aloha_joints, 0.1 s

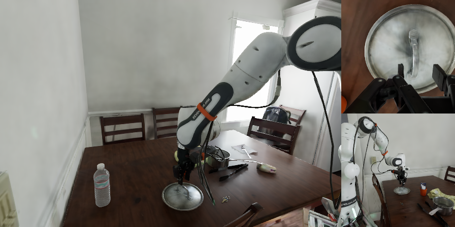R joints 15 18 -16 -129 11 147 -3, 542 -11 114, 0 1 -100, 10 99 1, 44. Camera 189 564 582, 59 -77 -23, -79 -61 3
[0.268, 0.306, -0.283, -2.255, 0.196, 2.571, -0.046, 0.52]

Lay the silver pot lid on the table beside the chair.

[0.270, 0.308, -0.287, -2.252, 0.192, 2.567, -0.043, 0.52]
